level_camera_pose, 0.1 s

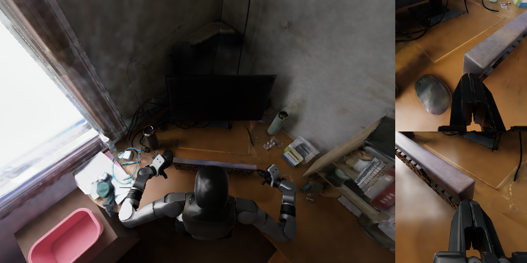R 329 1037 324, -59 48 65, 77 10 63, 0. L -120 1034 370, 68 48 56, 66 -5 -75, 0. Camera 1164, 1 88 47, 100 -2 0
R582759331441548565577510563000 L470758342568548556566495425000

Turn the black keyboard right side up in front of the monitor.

R579756335435544562568499573000 L475757344574545550555502417000
